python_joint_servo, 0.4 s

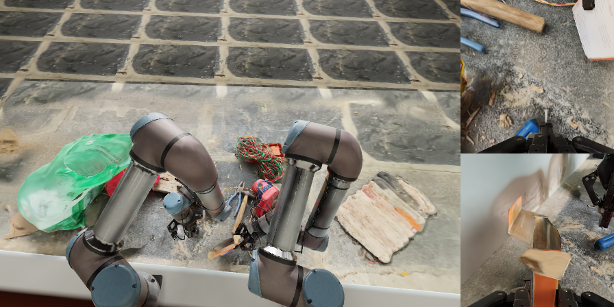R joints 73 -27 142 -167 -53 38, 243 -52 91, -29 71 -64, 93 37 0, 27. L joints 50 -38 118 3 100 48, 310 134 86, -2 -20 -98, -100 -4 3, 2. Camera -93 -15 1308, 57 -1 -82, 1 -100 2
right.servo_j([1.266, -0.479, 2.480, -2.917, -0.931, 0.671])
right.gripper.move(0.027)
left.servo_j([0.878, -0.661, 2.067, 0.050, 1.747, 0.829])
left.gripper.move(0.002)

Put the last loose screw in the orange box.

right.gripper.move(0.000)
left.servo_j([0.773, -0.861, 2.169, -0.044, 2.023, 0.364])
left.gripper.move(0.000)
